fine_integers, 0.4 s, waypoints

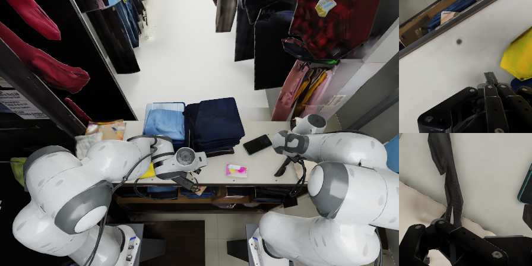R 427 -488 91, 7 -3 -100, 78 63 3, 88. L 346 26 56, 21 1 -98, 49 86 11, 0. Camera -6 -32 1081, 48 1 -88, 0 -100 -1
42701,-48756,9142,13186,27698,43,8760,34618,2612,5634,7677,28379,903,19

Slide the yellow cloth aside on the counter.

51355,-38305,8163,17928,27537,1559,8760,34611,2610,5640,7671,28368,914,19
